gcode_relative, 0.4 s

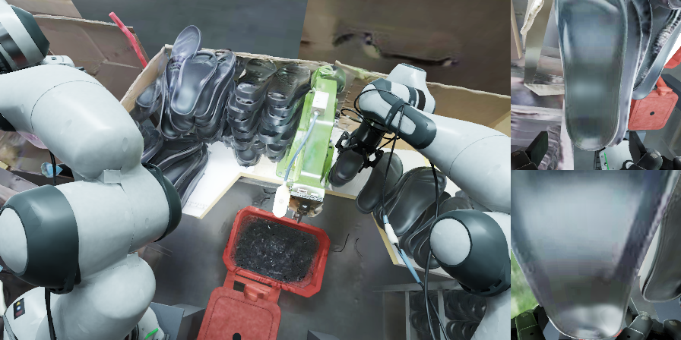R 618 -228 85, -44 18 -88, -42 -91 3, 80. L 436 540 307, -34 -19 -92, 6 -98 18, 89. Camera 175 19 923, 40 7 -91, 18 -98 0

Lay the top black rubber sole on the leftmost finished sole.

T1 G91 G1 X0.0 Y-0.1 Z-14.2 A-0.1 B-0.1 C-0.6 S39.8
T2 G91 G1 X-6.0 Y-3.0 Z-16.5 A0.0 B0.0 C0.0 S89.1
